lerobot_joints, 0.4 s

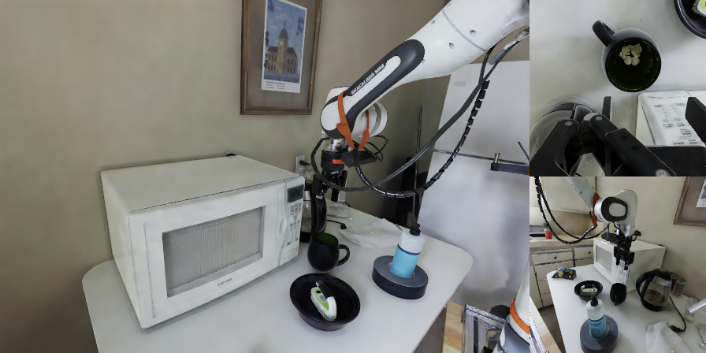R joints -5 0 -16 -132 0 133 -10, 481 -182 240, 1 1 -100, 21 98 1, 71. Camera 173 548 544, 59 -76 -28, -78 -62 4
{"j1.pos": -5.3, "j2.pos": -0.3, "j3.pos": -15.7, "j4.pos": -132.1, "j5.pos": 0.5, "j6.pos": 133.3, "j7.pos": -10.1, "grip.pos": 80}

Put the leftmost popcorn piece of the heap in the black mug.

{"j1.pos": -4.2, "j2.pos": -1.2, "j3.pos": -16.5, "j4.pos": -132.2, "j5.pos": -1.0, "j6.pos": 131.8, "j7.pos": -8.7, "grip.pos": 100}
